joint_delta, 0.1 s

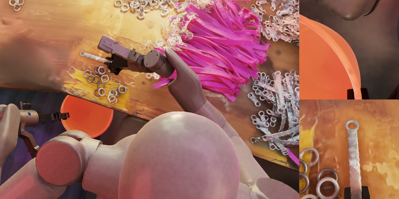R joints 27 -9 -56 -79 -10 45 44, 316 283 23, 3 73 -68, 100 -4 0, 12. L joints 74 38 -43 -107 105 -60 19, 77 403 -57, 23 -42 -88, -43 77 -48, 8. Camera 70 60 1047, 15 4 -99, 28 -96 0

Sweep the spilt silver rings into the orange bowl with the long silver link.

R507507483517535488475488 L512510503500479516492492
